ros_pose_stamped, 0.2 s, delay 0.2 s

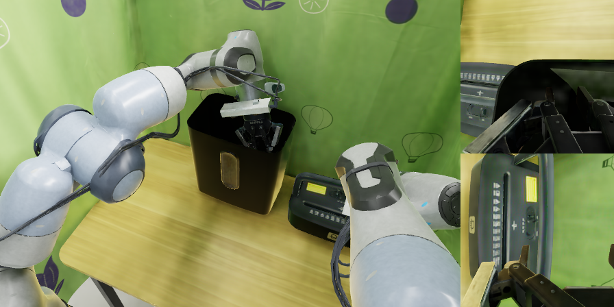R 554 -313 314, 63 29 -72, 75 4 67, 84. L 588 -33 272, -36 -37 -86, -11 93 -35, 31. Camera -84 -211 1001, 64 27 -72, 39 -92 0
right_pose: {position: {x: 0.5536, y: -0.3134, z: 0.3141}, orientation: {x: 0.603, y: 0.705, z: 0.340, w: 0.154}}
right_gripper: {position: 0.0840}
left_pose: {position: {x: 0.5878, y: -0.0334, z: 0.2722}, orientation: {x: 0.020, y: -0.964, z: 0.186, w: 0.189}}
left_gripper: {position: 0.0310}

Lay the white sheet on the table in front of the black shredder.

right_pose: {position: {x: 0.5530, y: -0.3132, z: 0.3148}, orientation: {x: 0.603, y: 0.705, z: 0.340, w: 0.154}}
right_gripper: {position: 0.0841}
left_pose: {position: {x: 0.5859, y: -0.0336, z: 0.2753}, orientation: {x: 0.020, y: -0.964, z: 0.189, w: 0.189}}
left_gripper: {position: 0.0314}
